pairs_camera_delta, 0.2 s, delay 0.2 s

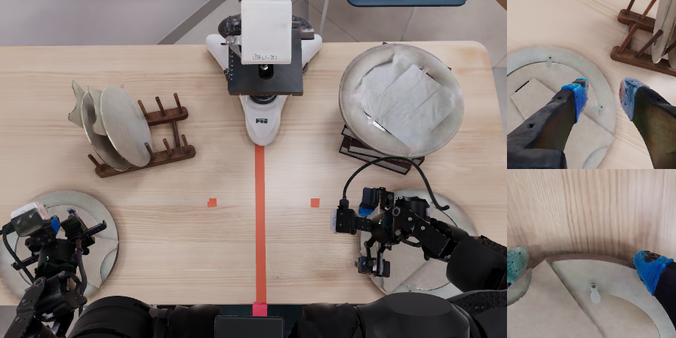R 216 138 986, -22 30 93, 13 -94 33, 92. L -337 83 872, -25 -53 81, 90 -44 -1, 26. Camera 998, -1 -34 -94

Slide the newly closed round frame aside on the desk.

R: position x=+52 y=+9 z=-1 rotation rx=-0.3 ry=+1.9 rz=-0.5 grip=+1 | L: position x=-1 y=+2 z=+1 rotation rx=+0.2 ry=+0.0 rz=+0.2 grip=-1
